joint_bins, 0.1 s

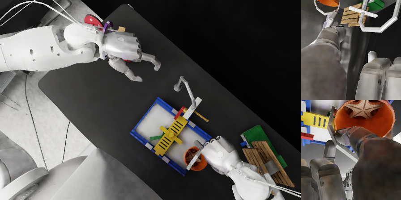R joints 124 -44 -59 102 -111 -28 23, 384 -109 188, 6 20 -98, -34 -92 -21, 7, tips -37 -92 189, -36 -106 191, -19 -80 96, 0 -82 92, 20 -87 81. L joints 113 -80 -32 106 -82 -8 25, 427 197 312, 6 -67 -74, 92 -26 31, 51, tips -48 71 199, -46 131 200, -17 78 100, 1 80 93, 21 83 84. Camera 261 25 998, 15 14 -98, 68 -73 0

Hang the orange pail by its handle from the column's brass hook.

126 129 129 124 128 127 127 0 128 128 128 128 128 128 128 128 128 128 128 128 128 128 128 128 128 128 128 128 128 128 139 128 128 128 128 128 128 128 128 128 128 128 128 128 128 128
